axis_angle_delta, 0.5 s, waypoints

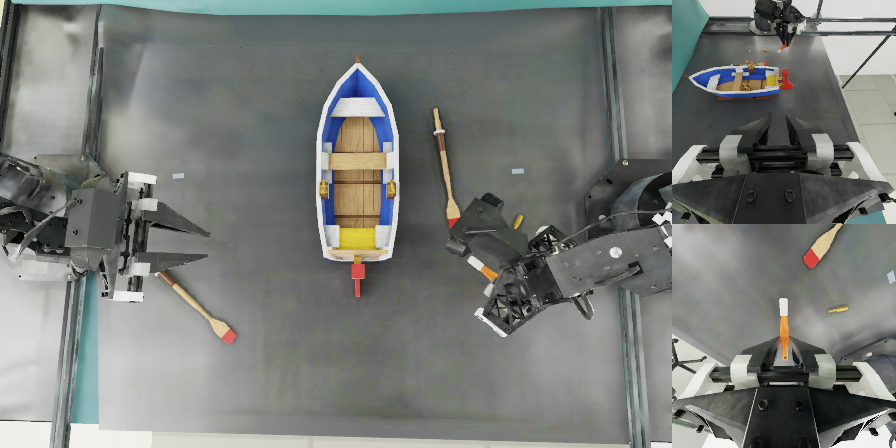R -100 -232 60, -1 1 -100, 78 -62 -1, 14. L -63 189 177, -3 -85 -53, -100 3 0, 22. Camera -149 -8 816, 18 3 -98, 2 -100 -3

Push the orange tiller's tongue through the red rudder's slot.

right position: 5.5 12.6 7.1; rotation: 0.10 0.06 -0.99 33.4; gripper: 0.0
left position: 0.0 0.0 0.0; rotation: 0.27 0.94 -0.19 0.1; gripper: 2.3
